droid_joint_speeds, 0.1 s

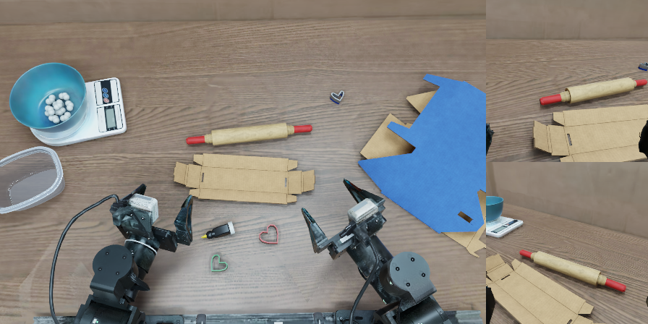R joints 28 10 1 5 -4 -3, 220 -125 191, 84 53 -7, 54 -84 4, 91. L joints -15 16 2 2 3 -7, 243 172 160, 93 -31 -21, -29 -95 13, 91. Camera 26 22 900, 36 0 -93, -2 -100 -1

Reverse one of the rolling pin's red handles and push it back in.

[0.35, 0.99, 0.24, 0.35, 0.77, 0.59, 0.00, -0.43, 0.98, 0.34, 0.18, -0.65, -0.72, 0.01]
